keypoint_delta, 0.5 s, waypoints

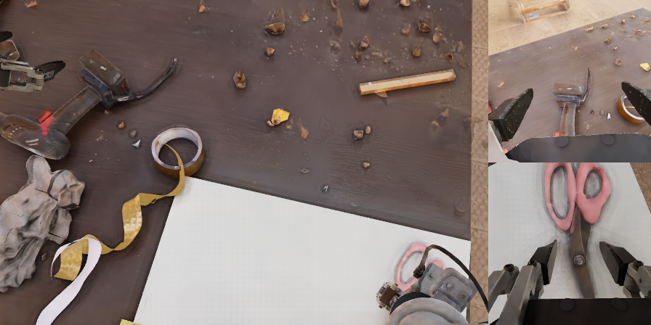R 263 881 165, 21 94 27, 79 0 -61, 54. L -316 660 510, 43 58 69, 85 0 -53, 100. Camera 922, 0 90 43, 100 0 0

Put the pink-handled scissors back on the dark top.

R500511500509499495495499504
